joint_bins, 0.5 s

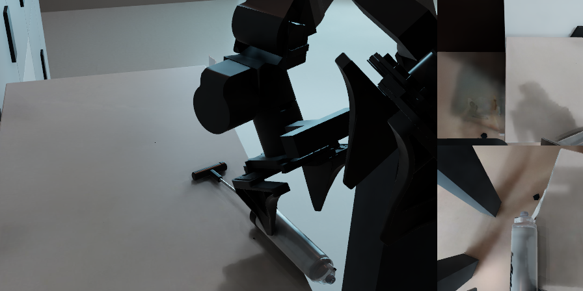R joints 33 126 102 -64 -29 -74, 326 21 36, -25 43 -87, 94 34 -10, 74. L joints 0 73 72 -42 0 -1, 337 245 219, 72 -1 -69, 0 -100 1, 74. Camera 556 639 542, -18 -83 -52, -98 21 0

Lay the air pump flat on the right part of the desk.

133 132 122 141 129 134 254 128 128 128 128 128 128 255
